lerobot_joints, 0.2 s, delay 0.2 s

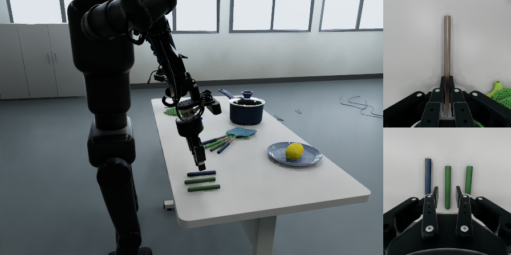R joints 87 -62 -50 108 -58 7 -20, 267 -362 63, 24 1 -97, 5 -100 0, 34. L joints -55 50 14 -57 -137 35 -15, 319 496 16, 15 6 -99, 39 -92 1, 9. Camera 69 -1220 509, 18 92 -35, 98 -19 0
{"right_j1.pos": 86.8, "right_j2.pos": -61.7, "right_j3.pos": -49.6, "right_j4.pos": 108.2, "right_j5.pos": -57.7, "right_j6.pos": 7.0, "right_j7.pos": -19.7, "right_grip.pos": 38, "left_j1.pos": -54.8, "left_j2.pos": 49.8, "left_j3.pos": 13.7, "left_j4.pos": -56.9, "left_j5.pos": -137.0, "left_j6.pos": 34.9, "left_j7.pos": -15.0, "left_grip.pos": 10}

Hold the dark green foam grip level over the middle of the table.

{"right_j1.pos": 83.5, "right_j2.pos": -59.2, "right_j3.pos": -49.5, "right_j4.pos": 106.0, "right_j5.pos": -57.7, "right_j6.pos": 4.5, "right_j7.pos": -18.7, "right_grip.pos": 38, "left_j1.pos": -54.8, "left_j2.pos": 49.8, "left_j3.pos": 13.7, "left_j4.pos": -56.9, "left_j5.pos": -137.0, "left_j6.pos": 34.9, "left_j7.pos": -15.0, "left_grip.pos": 0}
